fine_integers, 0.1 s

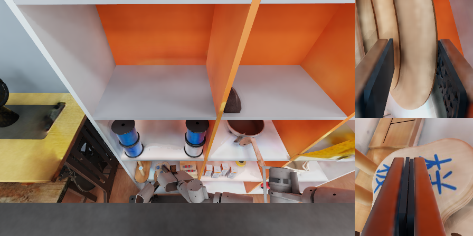R 389 78 -172, 66 51 -55, 28 -85 -45, 0. L 343 116 -283, 77 -44 -47, -40 24 -89, 24. Base. Camera 62 0 660, 64 0 -77, 0 -100 0
38930,7843,-17206,-23632,-986,-10460,0,34260,11573,-28306,-11540,20112,-12104,2412,0,0,0

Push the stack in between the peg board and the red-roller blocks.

38810,7899,-16863,-23639,-972,-10436,0,34117,11624,-28746,-11689,20203,-12036,2478,0,0,-1
